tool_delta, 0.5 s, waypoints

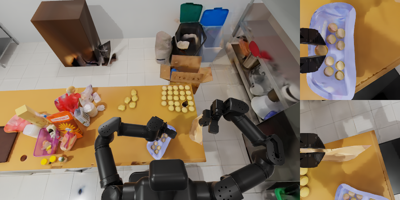R 353 989 353, 0 100 0, -97 0 24, 9. L 50 1127 303, -1 100 0, -53 0 -85, 25. Camera 1228, -1 87 49, 100 2 0

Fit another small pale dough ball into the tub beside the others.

R500500500500500500491 L497500554500501499494
